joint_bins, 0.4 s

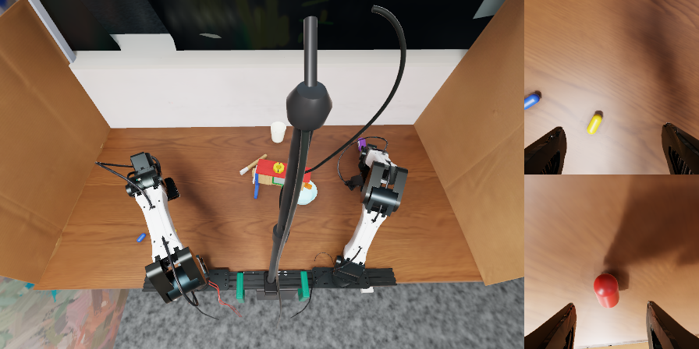R joints -18 121 85 -58 30 -80, 323 -458 41, -22 -44 -87, 88 -47 1, 41. L joints 25 69 69 -66 0 -1, 243 367 216, 36 18 -92, 45 -89 0, 56. Camera -184 42 995, 55 -2 -84, -2 -100 1

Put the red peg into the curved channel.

122 132 112 154 129 113 118 128 128 128 128 128 128 159
